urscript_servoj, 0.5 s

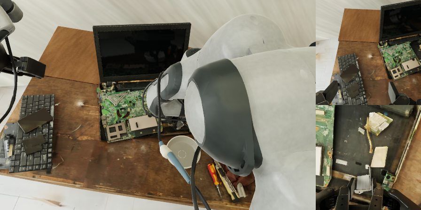R joints 26 22 -11 -136 11 157 -24, 486 -110 19, 0 0 -100, 49 -87 0, 36. L joints 8 -65 5 -163 -2 127 11, 345 287 386, 48 -1 -88, 0 -100 1, 89. Camera 4 -22 845, 55 0 -83, 11 -99 8
servoj([0.4606, 0.3819, -0.1944, -2.3730, 0.1846, 2.7364, -0.4130]) # right
rq_move(152) # right
servoj([0.1382, -1.1262, 0.0820, -2.8510, -0.0304, 2.2122, 0.1918]) # left
rq_move(2) # left

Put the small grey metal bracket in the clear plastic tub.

servoj([0.4531, 0.3940, -0.1872, -2.3700, 0.1919, 2.7459, -0.4183]) # right
